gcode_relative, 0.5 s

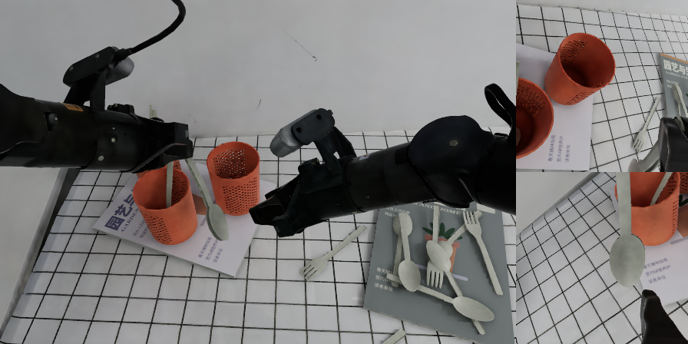R 286 26 199, 27 74 -61, 79 -54 -30, 26. L 331 130 265, 56 -52 -65, -29 -86 43, 3. Camera 2 24 580, 67 3 -74, 0 -100 -4

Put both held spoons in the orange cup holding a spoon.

T1 G91 G1 X3.3 Y-114.6 Z-40.8 A-16.6 B10.4 C-23.1 S26.7
T2 G91 G1 X64.3 Y32.1 Z40.8 A16.4 B-6.1 C1.2 S0.0
